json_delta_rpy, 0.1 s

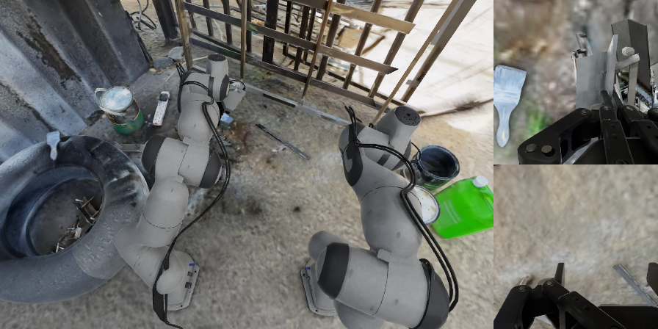R 383 -413 278, 13 2 -99, -17 99 0, 84. L 642 165 160, -16 9 -98, -90 39 18, 5. Camera -115 -15 1190, 46 3 -89, 3 -100 -2

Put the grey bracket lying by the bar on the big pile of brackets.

{"left": {"position": {"x": -11.6, "y": 27.3, "z": -3.4}, "rotation": {"roll": 0.6, "pitch": 1.5, "yaw": 1.6}, "grip": 0.00}}
